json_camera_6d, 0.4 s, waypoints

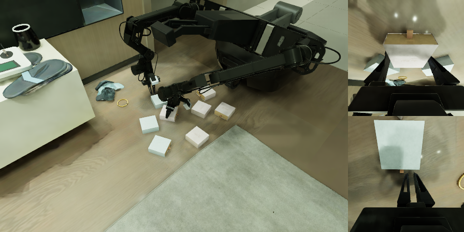R -135 -152 1387, 14 87 47, -92 29 -27, 14. L -30 -28 1284, -24 62 75, -24 71 -66, 91. Camera 948, 0 -69 -73
{"right": {"position": [-0.135, -0.152, 1.387], "rotation": [0.371, 0.394, -0.841, -0.918, 0.292, -0.269], "gripper": 0.014}, "left": {"position": [-0.030, -0.028, 1.284], "rotation": [0.939, 0.344, 0.020, -0.245, 0.706, -0.664], "gripper": 0.091}}

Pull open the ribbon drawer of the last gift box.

{"right": {"position": [-0.135, -0.152, 1.387], "rotation": [0.371, 0.394, -0.841, -0.918, 0.292, -0.268], "gripper": 0.013}, "left": {"position": [-0.030, -0.028, 1.284], "rotation": [0.939, 0.343, 0.021, -0.243, 0.706, -0.665], "gripper": 0.101}}
